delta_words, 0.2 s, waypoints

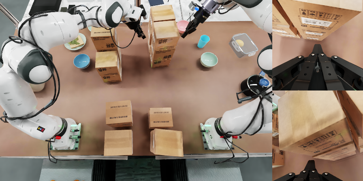R 298 702 647, -52 79 -31, 13 44 89, 0. L 39 701 643, 50 87 0, 19 -11 -98, 1. Camera 1025, -1 93 36, 100 1 0

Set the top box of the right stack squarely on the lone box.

R left 15 up 2 away 27 tipnear 1 ccw 1 tipleft 1 L right 10 up 1 away 9 tipnear 1 cw 1 close 1
